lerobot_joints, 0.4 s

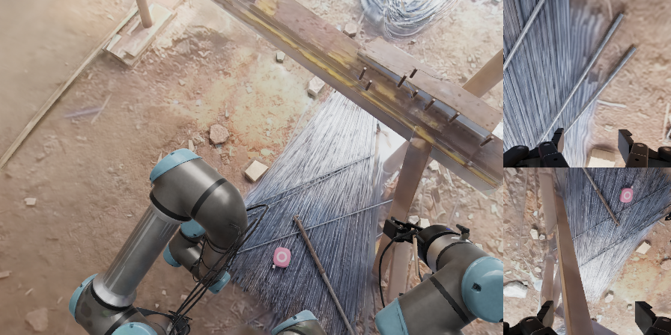R joints 46 -126 110 -94 -69 -41, 378 -303 716, 48 3 -88, -1 100 2, 87. L joints 61 -30 138 -225 -89 -7, 465 151 110, 40 -20 -89, 38 92 -4, 63. Camera 145 -7 1506, 34 7 -94, 21 -98 0
{"right_j1.pos": 45.9, "right_j2.pos": -126.0, "right_j3.pos": 109.5, "right_j4.pos": -93.8, "right_j5.pos": -69.5, "right_j6.pos": -41.2, "right_grip.pos": 99, "left_j1.pos": 61.3, "left_j2.pos": -30.5, "left_j3.pos": 138.4, "left_j4.pos": -224.7, "left_j5.pos": -89.2, "left_j6.pos": -6.5, "left_grip.pos": 72}

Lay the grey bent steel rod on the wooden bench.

{"right_j1.pos": 45.9, "right_j2.pos": -126.0, "right_j3.pos": 109.5, "right_j4.pos": -93.8, "right_j5.pos": -69.5, "right_j6.pos": -41.2, "right_grip.pos": 99, "left_j1.pos": 86.7, "left_j2.pos": -19.9, "left_j3.pos": 123.7, "left_j4.pos": -226.3, "left_j5.pos": -104.1, "left_j6.pos": 21.0, "left_grip.pos": 68}
